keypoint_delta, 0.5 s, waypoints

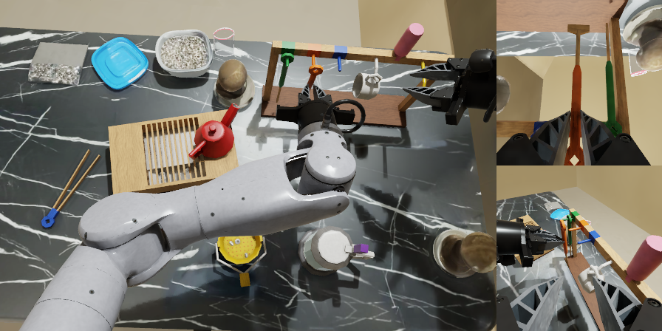R 314 562 336, -70 57 43, 52 0 85, 32. L 153 646 375, 6 43 90, -100 2 6, 10. Camera 854, 4 95 30, 100 -4 0

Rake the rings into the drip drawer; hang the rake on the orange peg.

R500500500497500496502500504 L501517508510499500489499501
